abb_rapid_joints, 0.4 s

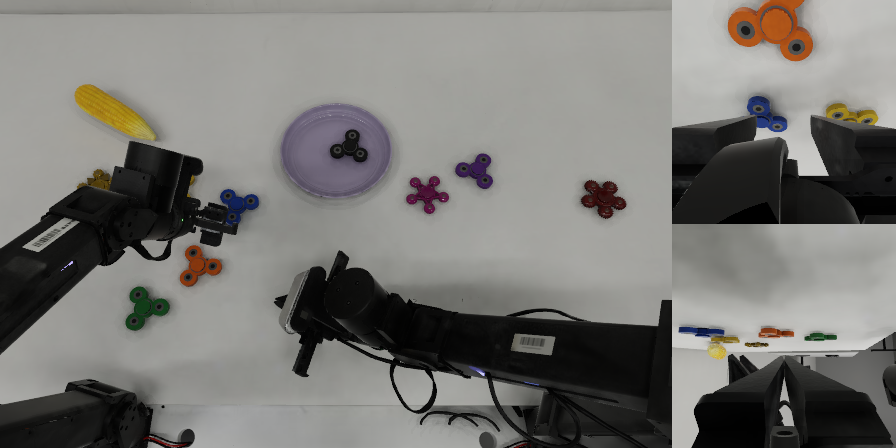R joints 67 89 37 19 -2 -3, 165 79 58, 29 79 -54, -94 35 0, 0. L joints -16 78 48 -33 0 -1, 301 214 54, 42 -11 -90, 25 97 0, 48. Camera 4 -6 700, 41 1 -91, 0 -100 -1
T_ROB_R: MoveAbsJ [66.7,89.0,37.4,18.7,-1.7,-3.3], vmax, fine, tool0;
T_ROB_R: g_MoveTo 0.0;
T_ROB_L: MoveAbsJ [-15.9,78.3,48.0,-33.1,-0.4,-1.5], vmax, fine, tool0;
T_ROB_L: g_MoveTo 47.6;

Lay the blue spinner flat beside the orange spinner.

T_ROB_L: MoveAbsJ [-17.4,80.5,48.9,-32.0,-1.1,-2.9], vmax, fine, tool0;
T_ROB_L: g_MoveTo 48.8;
